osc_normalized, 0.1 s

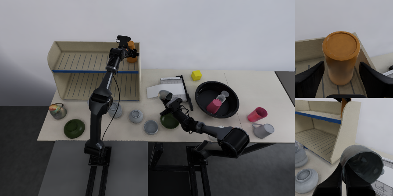R 289 -91 209, 79 56 -26, 59 -81 5, 3. L 601 128 328, 79 -22 -57, -27 -96 0, 67. Camera -181 33 1017, 52 -2 -86, -1 -100 2

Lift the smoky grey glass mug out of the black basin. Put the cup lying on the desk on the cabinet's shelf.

[0.000, 0.000, 0.000, 0.000, 0.000, 0.000, 1.00, -0.002, -0.001, -0.002, 0.000, 0.000, 0.000, -0.35]
